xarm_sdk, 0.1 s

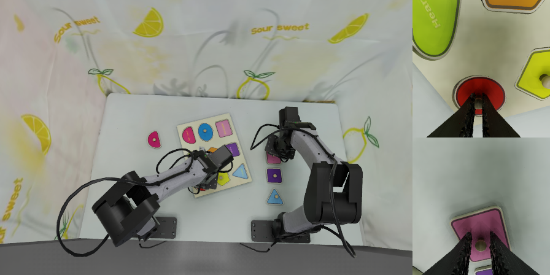R 285 -228 19, 6 0 -100, -32 -95 -2, 23. L 161 46 22, 1 1 -100, -13 -99 -1, 10. Camera -5 42 910, 36 -1 -93, 3 -100 2
right.set_servo_cartesian([285.0, -227.9, 19.2, -179.1, -3.2, -18.5])
right.set_gripper_position(207)
left.set_servo_cartesian([160.9, 46.0, 22.0, -179.6, -0.6, -7.4])
left.set_gripper_position(93)

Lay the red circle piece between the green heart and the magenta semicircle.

right.set_servo_cartesian([284.0, -227.4, 31.7, -179.4, -2.2, -18.5])
right.set_gripper_position(226)
left.set_servo_cartesian([156.7, 48.8, 34.6, -179.9, 0.3, -7.4])
left.set_gripper_position(0)
